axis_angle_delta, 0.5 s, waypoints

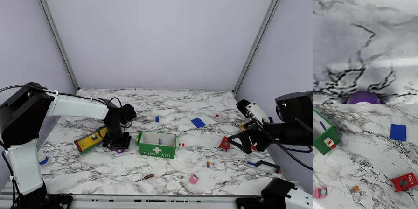R 162 -285 236, 58 43 -69, 60 -80 0, 95. L 236 169 21, 0 -1 -100, -7 -100 1, 70. Camera -175 -1 643, 76 0 -65, 1 -100 1

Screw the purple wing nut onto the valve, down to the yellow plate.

right position: 0.0 0.0 0.0; rotation: 0.17 -0.98 0.06 0.1
left position: 0.0 0.0 0.0; rotation: -0.23 -0.23 0.94 0.2; gripper: 3.0
